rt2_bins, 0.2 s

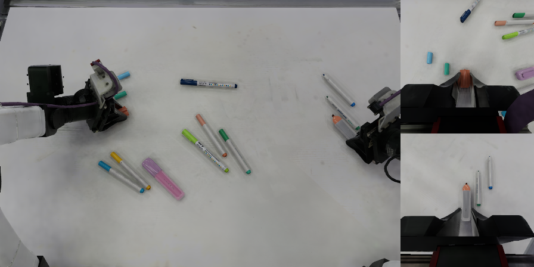R 337 -350 34, 65 49 -58, 60 -80 0, 22. L 408 202 20, 41 -75 -52, -87 -49 1, 25. Camera 4 1 802, 41 1 -91, 1 -100 -1

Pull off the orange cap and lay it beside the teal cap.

0 128 128 128 128 128 128 255 128 128 126 128 128 129 255
